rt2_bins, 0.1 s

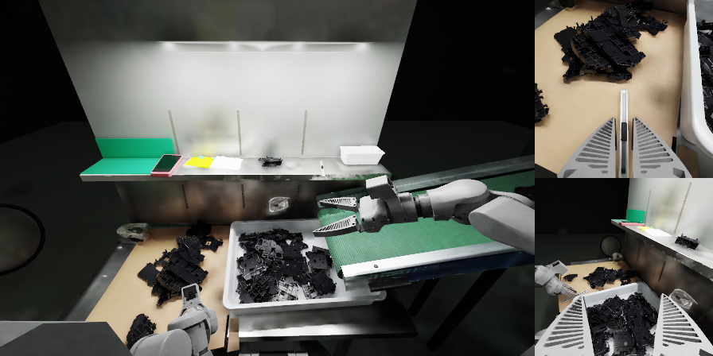R 261 -139 334, 33 84 -42, 94 -33 8, 119. L 137 233 25, 53 21 -83, 36 -93 0, 27. Base. Camera -233 23 759, 86 -1 -51, 0 -100 0

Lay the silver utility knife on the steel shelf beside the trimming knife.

0 128 128 128 128 128 128 1 128 128 127 128 128 128 193 128 128 128
